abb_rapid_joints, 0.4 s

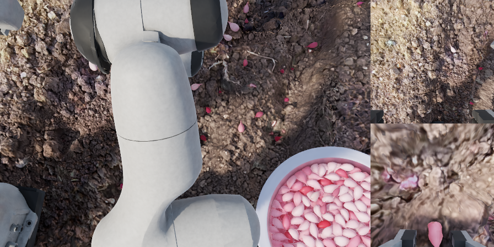R joints 17 51 -9 -126 5 182 5, 511 -165 26, 12 -10 -99, 73 -67 15, 30. L joints -1 -38 0 -160 0 121 45, 326 205 419, -2 0 -100, -1 -100 0, 78. Camera -9 -225 1161, 26 3 -96, 13 -99 0
T_ROB_R: MoveAbsJ [17.3,50.6,-8.9,-126.1,4.7,181.8,4.7], vmax, fine, tool0;
T_ROB_R: g_MoveTo 30.2;
T_ROB_L: MoveAbsJ [-1.0,-37.7,0.2,-159.6,-0.1,120.7,44.6], vmax, fine, tool0;
T_ROB_L: g_MoveTo 78.0;

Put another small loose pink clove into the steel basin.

T_ROB_R: MoveAbsJ [18.5,52.8,-10.0,-124.2,5.4,182.2,5.9], vmax, fine, tool0;
T_ROB_R: g_MoveTo 29.8;
